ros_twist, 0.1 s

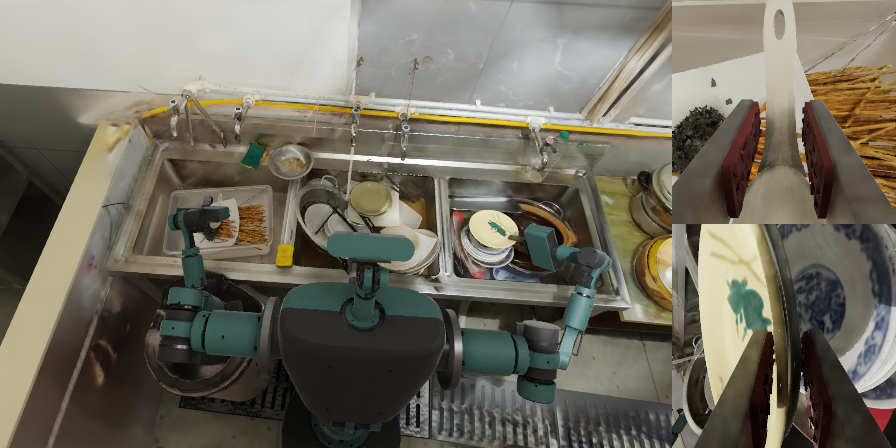R 446 -533 244, 52 55 -65, -45 -47 -76, 11. L 512 507 200, 61 -13 -78, -4 -99 14, 17. Camera -175 50 1464, 46 2 -89, 7 -100 2

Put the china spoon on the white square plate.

right_twist: {linear: {x: 0.003, y: 0.007, z: -0.048}, angular: {x: 0.00, y: 0.00, z: 0.00}}
right_gripper: {position: 0.000}
left_twist: {linear: {x: 0.028, y: -0.003, z: -0.159}, angular: {x: -0.02, y: -0.07, z: -0.04}}
left_gripper: {position: 0.000}
